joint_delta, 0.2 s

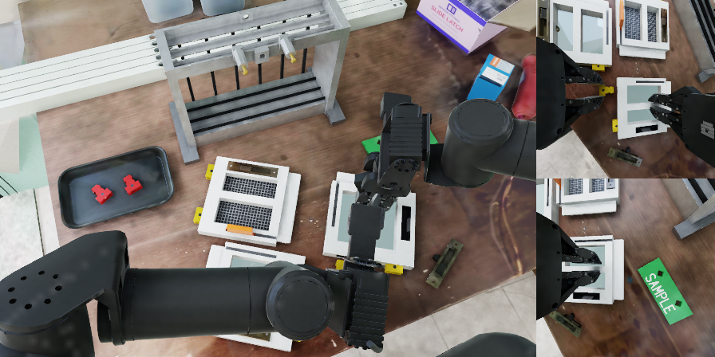R joints -57 -61 76 -106 -155 13 -75, 390 -250 22, 0 1 -100, -50 -87 -1, 16. L joints -72 10 -107 -111 130 10 77, 279 -130 28, 30 -17 -94, -50 -87 0, 29. Camera 155 50 783, 42 -15 -89, -34 -94 0

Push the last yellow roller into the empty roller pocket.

R500500500500500500500484 L500497495508497499495471
